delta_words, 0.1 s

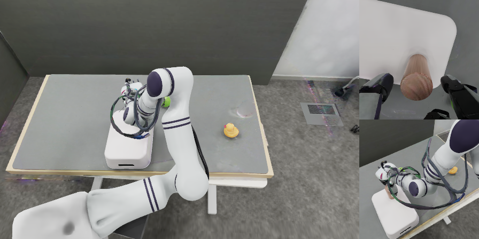R -209 826 605, 0 100 0, -18 0 98, 68, tips 31 22 153, 31 116 160, 2 70 89, -17 70 84, -36 71 81. Camera 1003, 0 83 56, 100 0 0

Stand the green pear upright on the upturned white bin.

R right 11 up 30 away 7 cw 3 tipleft 3 open 27t502492498i502507500
